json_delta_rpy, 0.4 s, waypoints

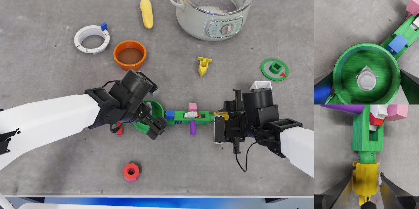R 322 -189 27, 49 27 -83, 86 2 52, 34. L 318 23 49, 37 -34 -86, -68 -74 0, 84. Camera 4 -1 706, 46 0 -89, 3 -100 2

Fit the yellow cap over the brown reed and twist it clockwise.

{"right": {"position": {"x": 0.6, "y": 13.3, "z": 0.8}, "rotation": {"roll": 0.2, "pitch": -0.2, "yaw": 0.0}, "grip": 0.00}, "left": {"position": {"x": -0.1, "y": 0.1, "z": 0.0}, "rotation": {"roll": 0.0, "pitch": 0.0, "yaw": 0.2}, "grip": 0.49}}
